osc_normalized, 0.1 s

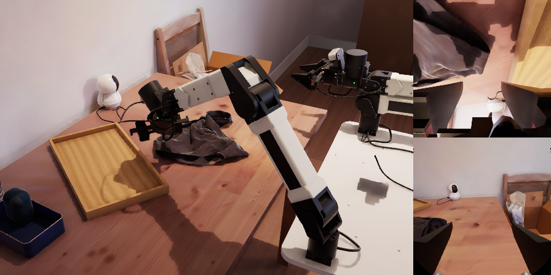R 245 -304 164, 100 -2 -6, -2 -100 -4, 88. L 546 99 56, 51 -44 -74, 65 76 -1, 54. Camera -82 1022 717, 38 -77 -52, -89 -45 1

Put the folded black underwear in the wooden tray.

[0.000, 0.000, 0.000, 0.000, 0.000, 0.000, -1.00, 0.003, 0.000, -0.033, 0.000, 0.000, 0.000, -0.23]
